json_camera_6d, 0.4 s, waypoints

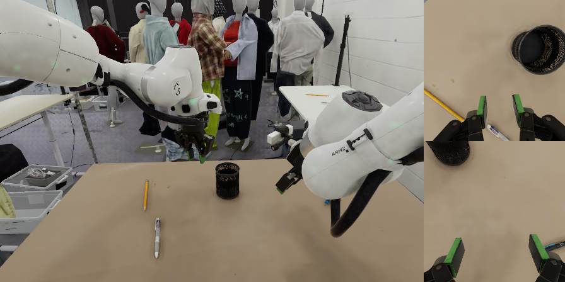R 228 124 731, -13 58 80, 80 -42 43, 82. L -49 55 808, 8 86 51, 85 20 -49, 37. Camera 539, -4 -91 -42
{"right": {"position": [0.228, 0.124, 0.731], "rotation": [-0.591, -0.695, 0.409, 0.796, -0.421, 0.434], "gripper": 0.082}, "left": {"position": [-0.049, 0.055, 0.808], "rotation": [0.520, -0.473, 0.711, 0.850, 0.204, -0.486], "gripper": 0.037}}

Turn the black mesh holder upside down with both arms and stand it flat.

{"right": {"position": [0.228, 0.124, 0.731], "rotation": [-0.591, -0.695, 0.409, 0.796, -0.421, 0.434], "gripper": 0.082}, "left": {"position": [0.017, 0.039, 0.837], "rotation": [0.520, -0.375, 0.768, 0.853, 0.186, -0.487], "gripper": 0.036}}
